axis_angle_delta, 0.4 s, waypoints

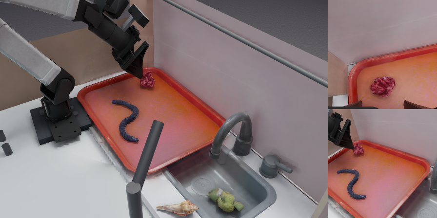R 250 39 73, 68 -8 -73, -12 -99 0, 74. Camera -44 -704 557, 36 69 -63, 88 -47 0

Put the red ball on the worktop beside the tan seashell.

position: 3.4 -0.4 -4.4; rotation: 0.18 0.43 -0.88 1.4
